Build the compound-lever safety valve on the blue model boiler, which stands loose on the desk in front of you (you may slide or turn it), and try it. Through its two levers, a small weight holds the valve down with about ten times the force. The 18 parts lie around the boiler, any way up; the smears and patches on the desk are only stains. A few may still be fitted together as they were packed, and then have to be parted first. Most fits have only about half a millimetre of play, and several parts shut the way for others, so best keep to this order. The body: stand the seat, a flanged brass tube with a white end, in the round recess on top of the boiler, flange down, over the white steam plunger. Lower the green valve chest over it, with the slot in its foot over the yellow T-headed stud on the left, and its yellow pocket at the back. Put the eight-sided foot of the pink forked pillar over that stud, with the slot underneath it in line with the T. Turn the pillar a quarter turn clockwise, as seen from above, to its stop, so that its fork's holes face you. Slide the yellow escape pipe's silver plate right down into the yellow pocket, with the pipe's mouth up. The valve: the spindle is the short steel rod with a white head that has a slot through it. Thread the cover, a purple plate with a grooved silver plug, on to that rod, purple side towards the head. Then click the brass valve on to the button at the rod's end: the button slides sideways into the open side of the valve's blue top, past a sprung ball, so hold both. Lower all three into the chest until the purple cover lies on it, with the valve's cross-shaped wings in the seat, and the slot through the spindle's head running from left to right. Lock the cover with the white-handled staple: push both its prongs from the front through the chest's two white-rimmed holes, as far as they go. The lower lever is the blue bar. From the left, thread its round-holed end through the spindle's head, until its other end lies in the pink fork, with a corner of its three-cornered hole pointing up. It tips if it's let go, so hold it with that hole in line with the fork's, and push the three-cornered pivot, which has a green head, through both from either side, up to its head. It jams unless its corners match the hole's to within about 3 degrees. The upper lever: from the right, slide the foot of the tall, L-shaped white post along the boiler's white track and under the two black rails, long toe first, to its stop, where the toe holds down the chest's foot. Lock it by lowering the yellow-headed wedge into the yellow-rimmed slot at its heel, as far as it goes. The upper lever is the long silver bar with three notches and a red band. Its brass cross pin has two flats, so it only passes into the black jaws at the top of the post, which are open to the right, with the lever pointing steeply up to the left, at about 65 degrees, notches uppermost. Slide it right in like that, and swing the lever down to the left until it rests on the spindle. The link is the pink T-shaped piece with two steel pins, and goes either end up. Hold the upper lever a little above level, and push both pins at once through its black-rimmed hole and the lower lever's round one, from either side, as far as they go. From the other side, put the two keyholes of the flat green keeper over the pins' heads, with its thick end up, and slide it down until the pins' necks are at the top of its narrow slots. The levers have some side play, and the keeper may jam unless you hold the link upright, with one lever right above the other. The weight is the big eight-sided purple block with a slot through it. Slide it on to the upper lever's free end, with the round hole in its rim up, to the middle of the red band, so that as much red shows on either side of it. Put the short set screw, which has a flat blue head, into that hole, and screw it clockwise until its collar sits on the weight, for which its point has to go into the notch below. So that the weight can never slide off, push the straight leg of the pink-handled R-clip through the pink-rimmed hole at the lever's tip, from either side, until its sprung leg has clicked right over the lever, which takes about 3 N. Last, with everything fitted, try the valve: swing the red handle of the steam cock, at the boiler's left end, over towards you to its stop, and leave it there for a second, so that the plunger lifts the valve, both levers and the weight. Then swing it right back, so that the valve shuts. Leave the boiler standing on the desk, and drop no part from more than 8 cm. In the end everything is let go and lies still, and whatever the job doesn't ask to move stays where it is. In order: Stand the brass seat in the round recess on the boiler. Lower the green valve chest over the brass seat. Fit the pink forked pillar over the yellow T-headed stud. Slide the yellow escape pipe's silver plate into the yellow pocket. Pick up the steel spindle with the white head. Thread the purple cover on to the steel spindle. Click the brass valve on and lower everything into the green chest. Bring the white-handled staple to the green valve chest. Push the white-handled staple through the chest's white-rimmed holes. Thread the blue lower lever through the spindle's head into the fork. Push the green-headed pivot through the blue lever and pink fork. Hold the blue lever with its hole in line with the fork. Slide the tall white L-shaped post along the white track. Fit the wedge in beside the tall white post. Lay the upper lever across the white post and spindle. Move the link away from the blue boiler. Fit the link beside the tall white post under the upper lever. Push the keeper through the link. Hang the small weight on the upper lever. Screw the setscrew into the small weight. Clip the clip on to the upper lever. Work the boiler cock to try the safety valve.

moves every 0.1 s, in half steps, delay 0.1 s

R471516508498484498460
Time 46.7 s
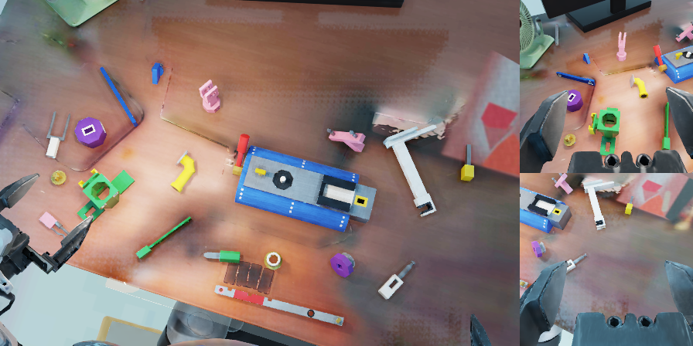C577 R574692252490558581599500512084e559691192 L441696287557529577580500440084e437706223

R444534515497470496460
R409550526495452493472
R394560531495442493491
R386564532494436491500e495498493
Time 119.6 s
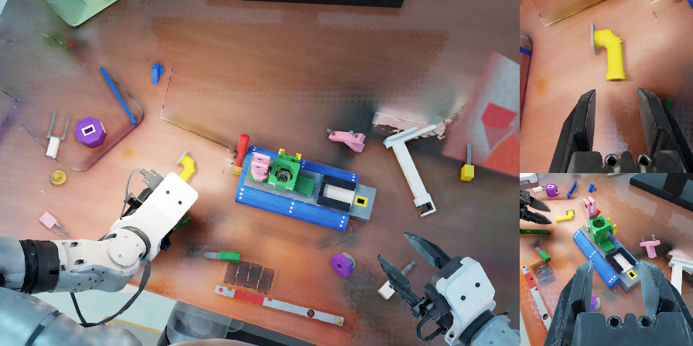C577 R541695272440534573577500564039e556699203 L468734295525573563578523442036e423669260

L503510507
L503510507
L504510509
L503508507
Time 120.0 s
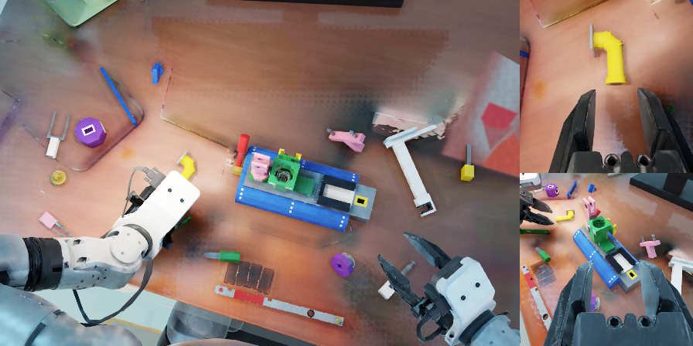C577 R541695272440534573577500564039e556699203 L469736296525573563578523442036e423670261

L503508507
L502508508
L503508507
L502508510
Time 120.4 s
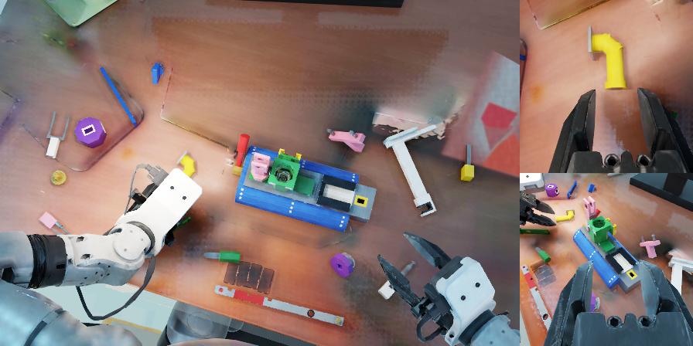C577 R541695272440534573577500564039e556699203 L469737297525573563578523442036e424672262

L503508507
L503504506500500500464
L503502504500500500464
L500502502500500500479
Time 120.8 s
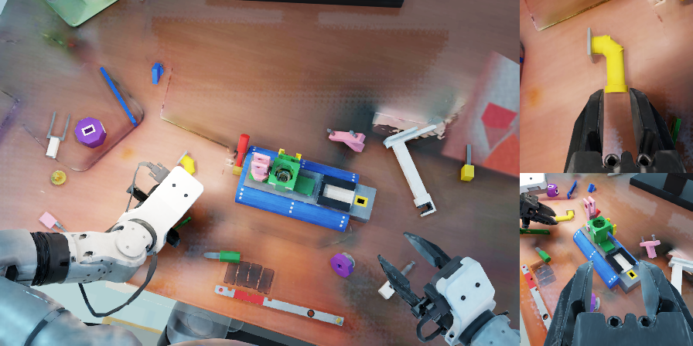C577 R541695272440534573577500564039e556699203 L470738298525573563578523442020e424672262

L500500502500500500483
L500500502500500500483
L500500502500500498483
hold
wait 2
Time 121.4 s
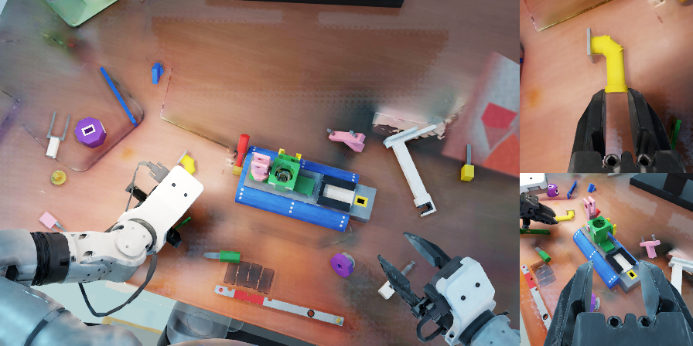C577 R541695272440534573577500564039e556699203 L470738298525573563578523442018e424672262

hold
L503468506507502503490
L506434509511506506490
L525420522531516512490
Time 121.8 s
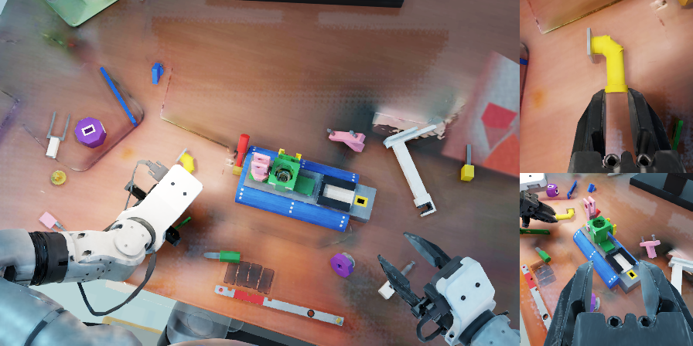C577 R541695272440534573577500564039e556699203 L469735299525572565578525442018e424672262

L538432529547526519490
L546440540560532525490
L544436548566532526490
L543440545566534526490
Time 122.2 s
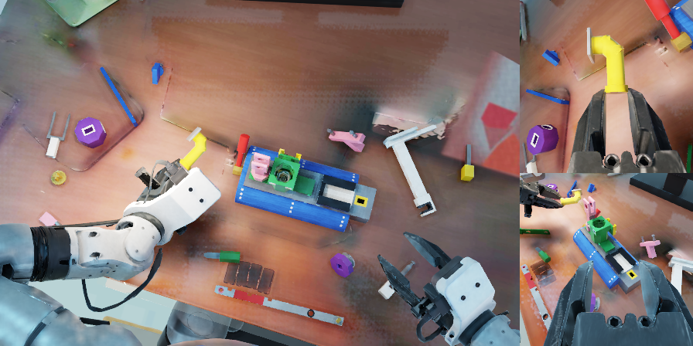C577 R541695272440534573577500564039e556699203 L474725304527559576568545441018e425669263

L538446539566534526490
L535454534567534528490e512524508
L536458530569534527490e512524508
L536456530568534525490
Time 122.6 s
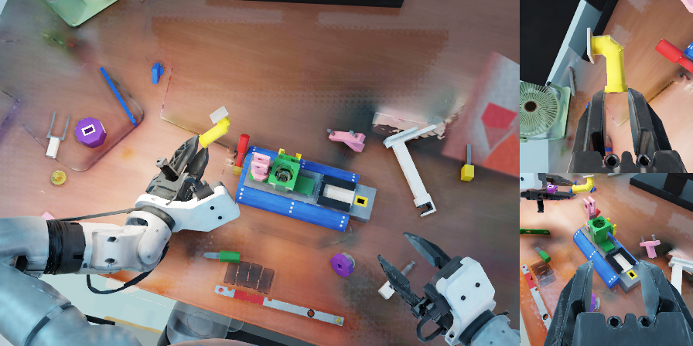C577 R541695272440534573577500564039e556699203 L481716311539529587544577454018e428673267

L538452529570536525490
L537462521567538528490
L538464517565538528490
L536468515565540528490
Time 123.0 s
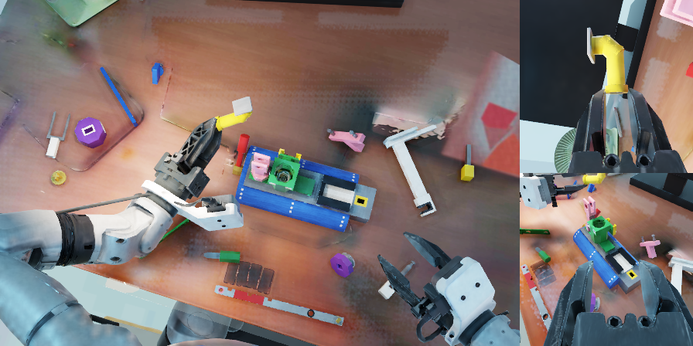C577 R541695272440534573577500564039e556699203 L488710316555503583524595481018e430675269

L535472514563540529490
L535474512563540529490
L534476510561540529490e519508515
L532478508561540529490e521506516
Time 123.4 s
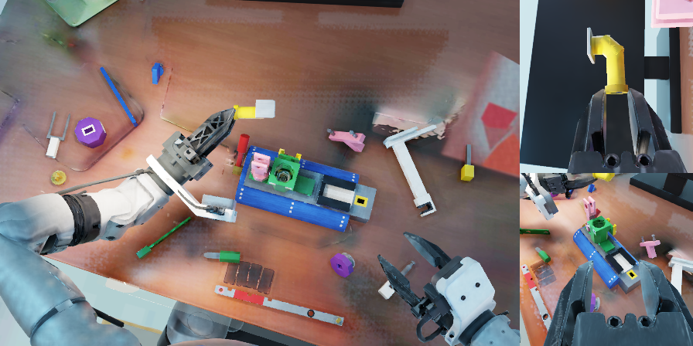C577 R541695272440534573577500564039e556699203 L494705318574486565506599514018e434676272

L530476508561540531490
L530476508561540531490
L528484507557540534490
L527488505556542534490
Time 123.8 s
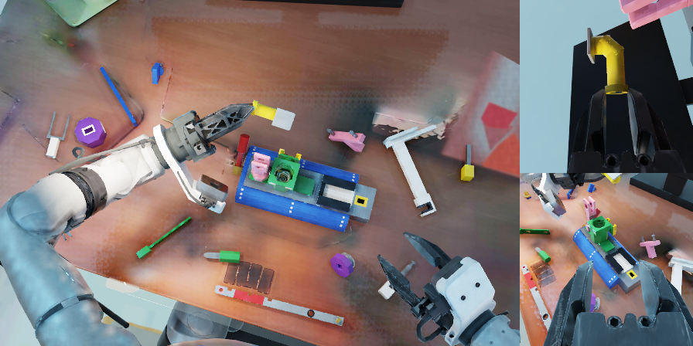C577 R541695272440534573577500564039e556699203 L499702319589482542498591542018e438676274

L524488506557540534490
L523492504556540536490
L523492504554538538490
L521494502555538540490
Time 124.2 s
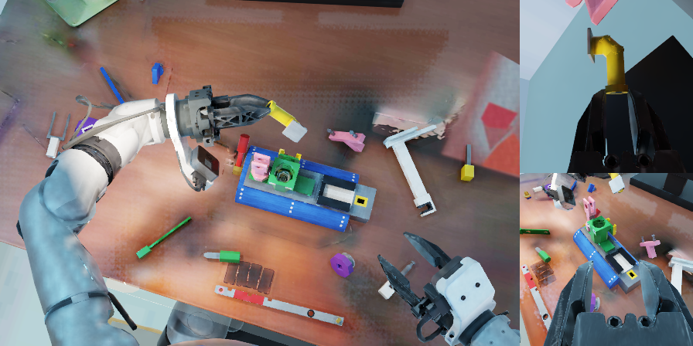C577 R541695272440534573577500564039e556699203 L505701318599494509497568573018e447675279

L517496505555536542490
L517496503555536542490
L515498503555536542490
L516504497555534544490
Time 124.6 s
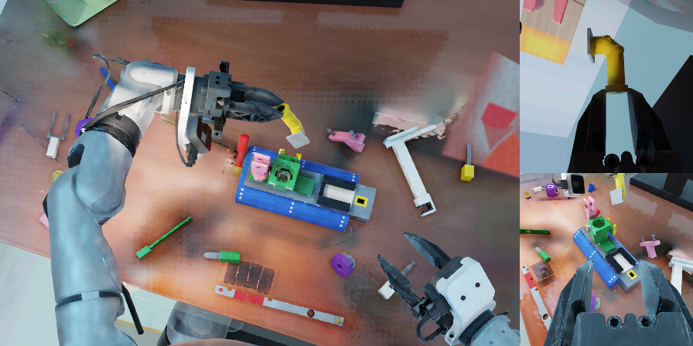C577 R541695272440534573577500564039e556699203 L509702317597519487504543590018e455671282

L513508493556532548490
L514512487554532549490
L515518483551534551490
L514518487545530544490
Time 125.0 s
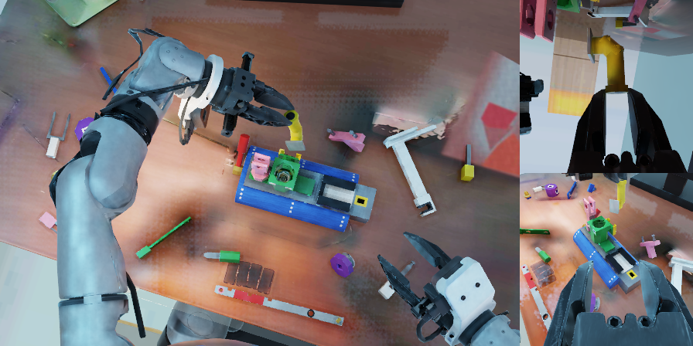C577 R541695272440534573577500564039e556699203 L512704315584550479515516597018e459664283

L512512489542526539490e514460497
L506506497527514523490e506478497
L506496501514508509490
L506486509508502500490
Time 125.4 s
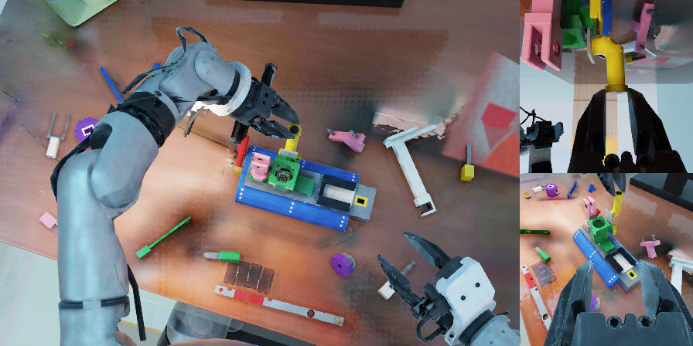C577 R541695272440534573577500564039e556699203 L513708311568570479527503596018e461658283

L506484511508500498490
L504486509506500499490
L504484509
L504484509
L504484509
L504484509506500499490
L506484509506500499490
L506484509506500499490
L506484509506500499490
L506484509506500499490
L506484509506500499490
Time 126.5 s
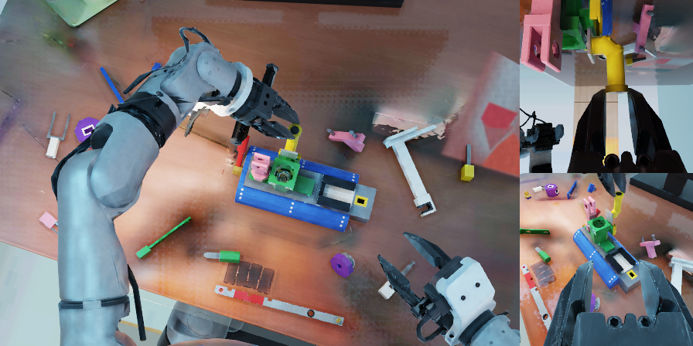C577 R541695272440534573577500564039e556699203 L513708312568570479528502596018e461658283

L503488507
L503488507
L503490507
L503490507
L503490507
L503490507
L503490507
L501492506
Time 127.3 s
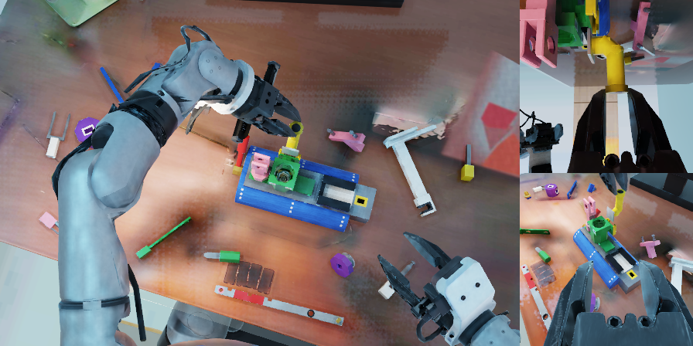C577 R541695272440534573577500564039e556699203 L513707312568571480527501596018e462658283

L501492504
L503492504
L503492504
L501492504
L501494504
L501496504
L500500502
L500504502
L500506502
L498508502
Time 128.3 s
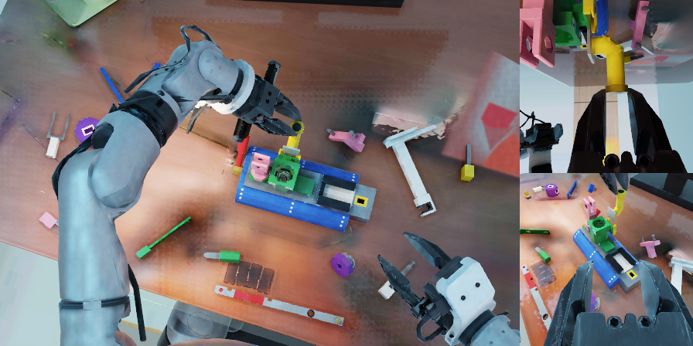C577 R541695272440534573577500564039e556699203 L514707312568570480528500596018e462658283

L500508502
L501504504
L501502504
hold
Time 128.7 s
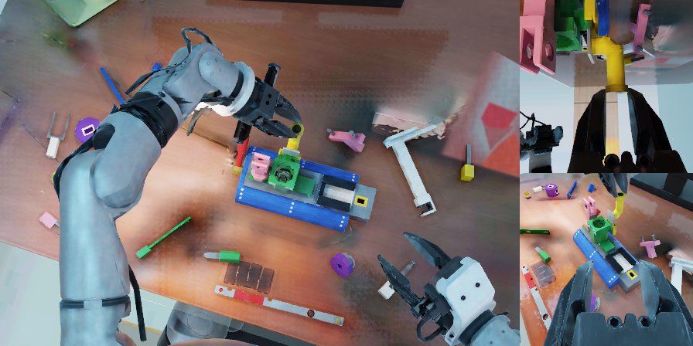C577 R541695272440534573577500564039e556699203 L514709312568570480528501596018e462659283

hold
hold
L498502502
L498506502
L498508502
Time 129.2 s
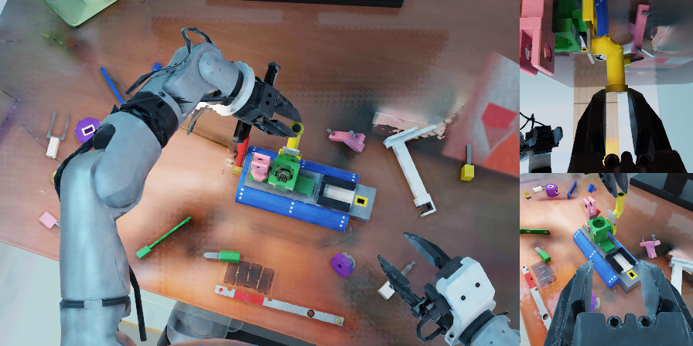C577 R541695272440534573577500564039e556699203 L514709312568570480528500596018e462659283

L499508504
L500510502
L500510502
L500510502
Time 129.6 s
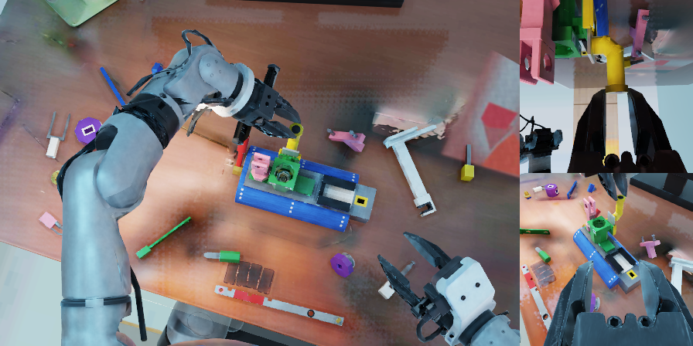C577 R541695272440534573577500564039e556699203 L514711312568570480528500596018e462660283

L498506502
L498506502
L498508502
L498510502
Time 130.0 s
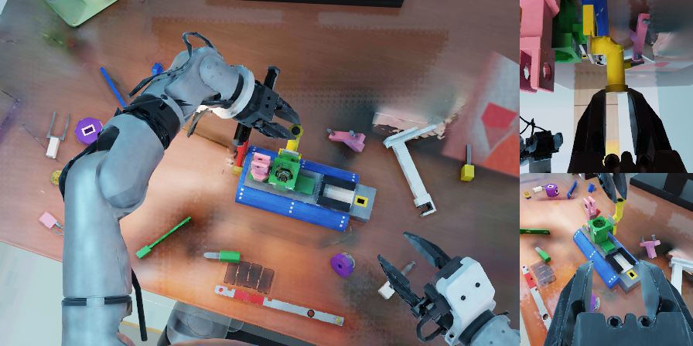C577 R541695272440534573577500564039e556699203 L514712312568570480528500596018e462661283

L500506502
L500506502
L500508502
L498510502
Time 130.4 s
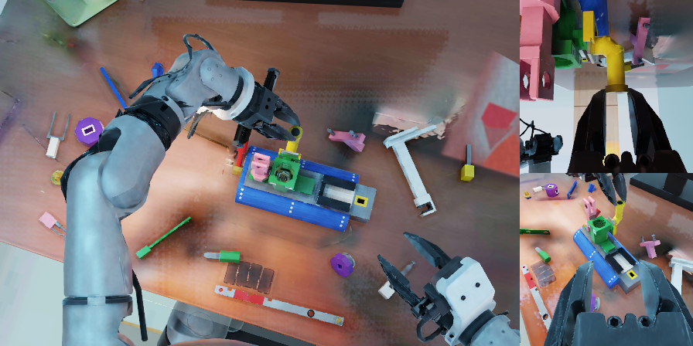C577 R541695272440534573577500564039e556699203 L514713312568570480528500596018e463662283

L498506502
L500508502
L500510502
L500510502
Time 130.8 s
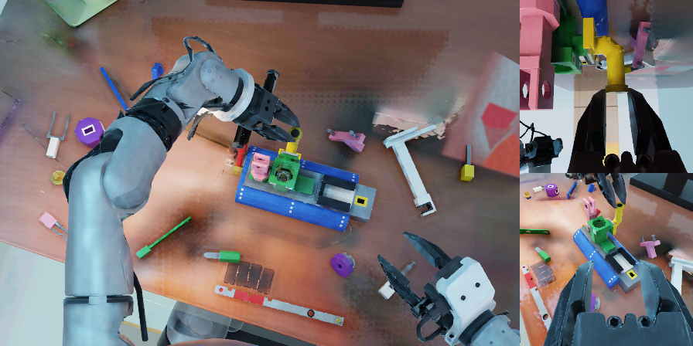C577 R541695272440534573577500564039e556699203 L514715312568570480528500596018e463663283

L498508502
L498506502
L500500500500500500490
hold
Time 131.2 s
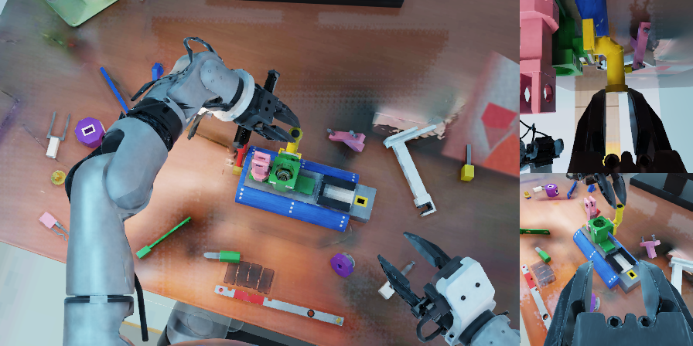C577 R541695272440534573577500564039e556699203 L514715312568570480529500596018e463664283

hold
hold
L500500500500500500521
L500500500500500500521
L500500500500500500517
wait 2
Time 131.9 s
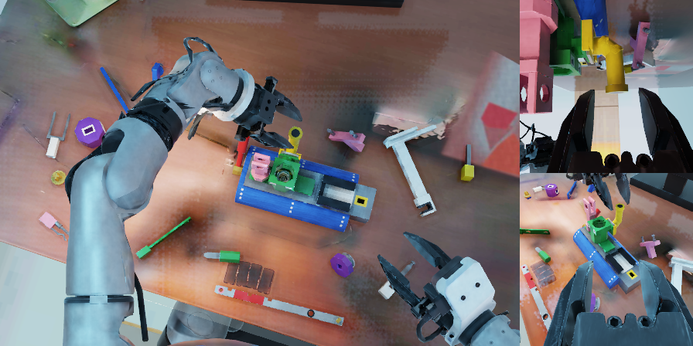C577 R541695272440534573577500564039e556699203 L514715313568570480528500596038e463664283

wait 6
R501512496499486486500 L484484503
R504524491499472474500 L467468508
R506538489498458458500 L464460503490488492500
R506542487497450452500 L469460496480474483500
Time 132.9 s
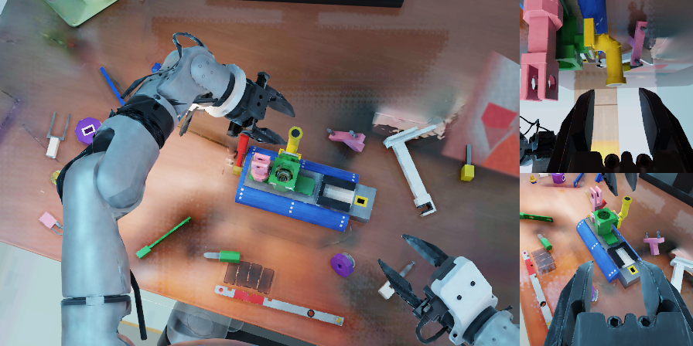C577 R541697271436540566569493572039e559696203 L510712314569570481527500596038e460662283

R507546484498446447500e547452511 L481466485466458474500
R509548484498446447500e545448512 L494470481461452467500
R507548484498446449500 L500472478459448465500
R505546485498446449500 L502472477459448465500
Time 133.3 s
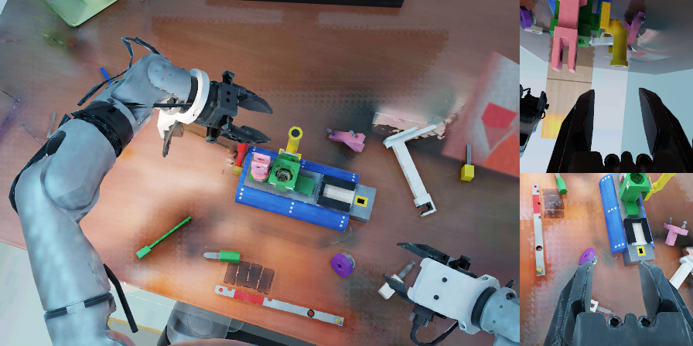C577 R542704268434560546542479588039e566689204 L505708313580559488506513599038e451658281

R509548484496446448500 L501478473455448470500
R513550483496446448500e528456529 L501478475454448472500
R513550483496446448500e526454530 L497482476450448475500
R513550481496446448500 L499482474448448475500
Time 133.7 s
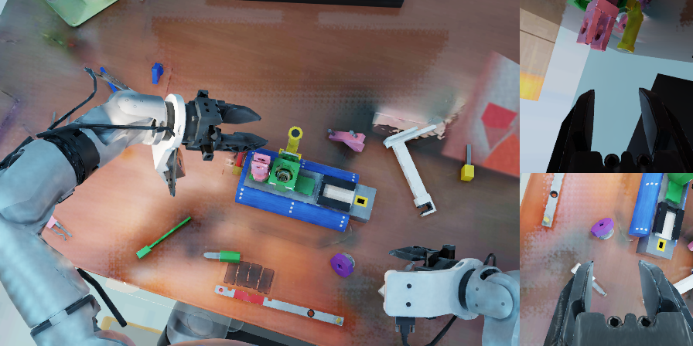C577 R543712266444579524503473596039e571684210 L502704311590544505477537590038e440657277

R509548484498446449500 L497486474447450478500
R515548483498446445500 L495488474445450478500
R515548483498446445500e507480537 L495488474443452481500
R515548485498446445500e505482538 L495488473441454481500
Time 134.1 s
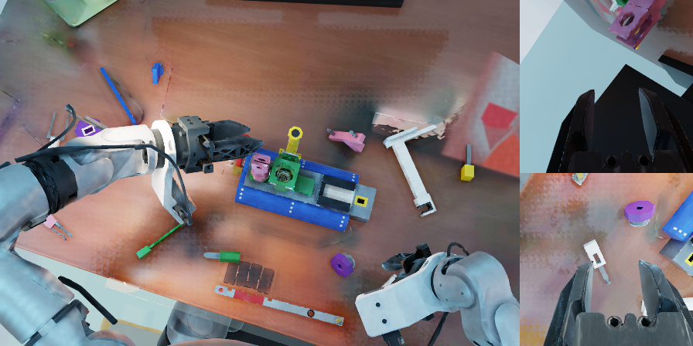C577 R545721262470595506459481589039e573680216 L499702308589537526455567559038e432656271

R513542485497452452500 L494490471439456481500e469506467
R510538488498458458500 L493488473439456481500e471506467
R509522492499474474500 L493488473439458481500
R508508500501488485500e505480515 L497484472439462481500
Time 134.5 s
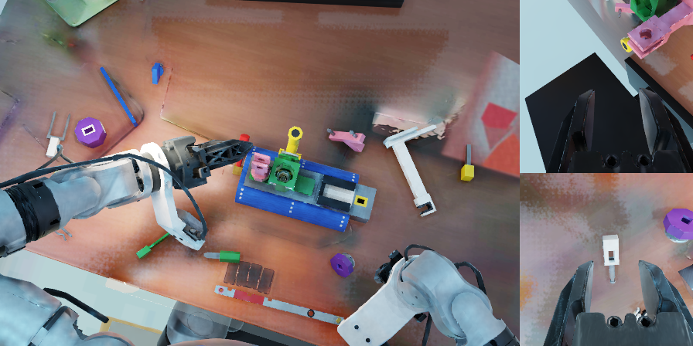C577 R546728260493600500435496576039e573679222 L496702305583540538450584522038e427657265

R505500503e509470513 L492490471435464480500
L490490471435464480500
R496502499 L490494469433468478500
R498498502 L492494467434470474500
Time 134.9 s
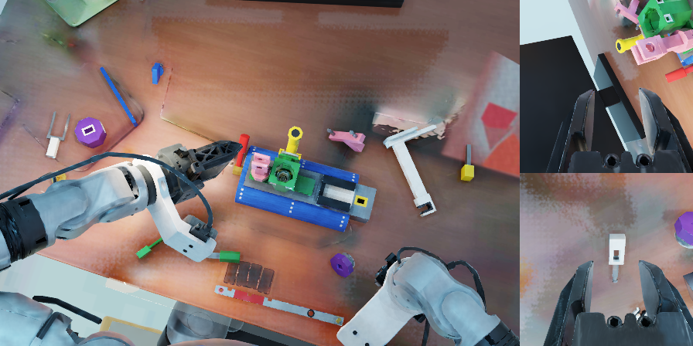C577 R547729259500600499430501571039e574675224 L493700301577548542461588473038e424656260

R501496506 L490494467433472472500
R501494506e504476509 L491492465433474470500
R501496506e506474509 L489494465433476468500
L489494463434478464500
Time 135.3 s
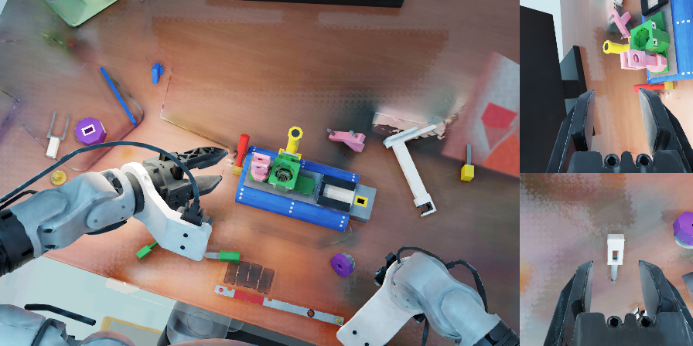C577 R547729260500600500430500571039e574674224 L489699297576552538482574435038e421655255

L487496464435478460500
R501496504 L485498464437478457500
R501496506 L483500463440480453500
R501496504 L481498463443480448500
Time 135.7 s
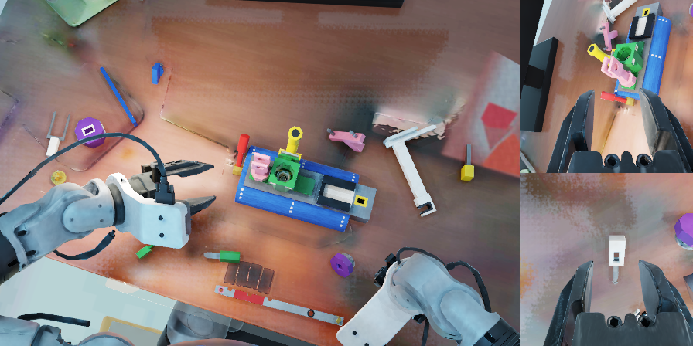C577 R547729259500600499430501572039e574672225 L486699291583547531507546411038e419656250

R501496504e503482507 L479502463448480443500
R501496504e503480507 L477502464452480440500
L477504468461482445500
L477504474470482451500
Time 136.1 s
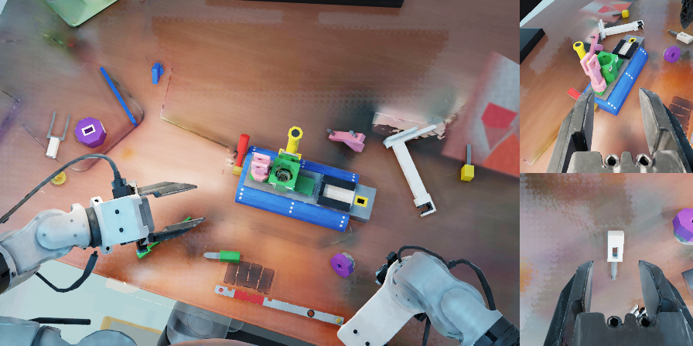C577 R547728260500600500430500571039e575670226 L482701285591529529527510404038e419657250

L485500485484488469500
R501498504 L491496496493492485500
R501498504 L496494499497496494500e496504491
R501498504
